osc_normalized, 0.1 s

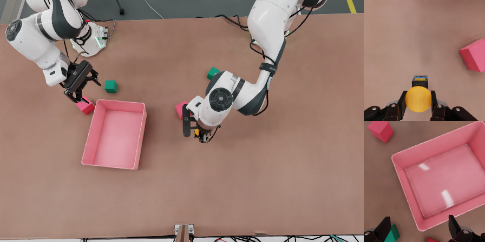R 425 -361 229, 15 31 -94, 88 -48 -2, 88. L 577 89 137, -2 -12 -99, -100 0 2, 39. Camera 849 24 1054, -33 -1 -94, 2 100 -2

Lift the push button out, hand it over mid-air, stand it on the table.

[-0.016, -0.084, -0.032, -0.034, 0.022, -0.046, -0.99, 0.002, 0.002, -0.059, 0.013, 0.001, -0.003, 1.00]
